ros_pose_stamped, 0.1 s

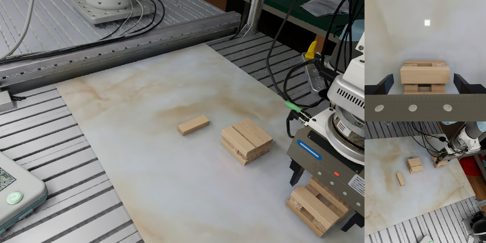R 490 231 55, -1 0 -100, 0 -100 0, 93. Camera 836 300 443, -46 -59 -67, -82 57 6
pose: {position: {x: 0.4900, y: 0.2308, z: 0.0554}, orientation: {x: 1.000, y: 0.000, z: -0.003, w: 0.001}}
gripper: {position: 0.0927}

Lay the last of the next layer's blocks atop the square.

pose: {position: {x: 0.4838, y: 0.2306, z: 0.1070}, orientation: {x: 1.000, y: 0.000, z: -0.002, w: 0.000}}
gripper: {position: 0.0929}
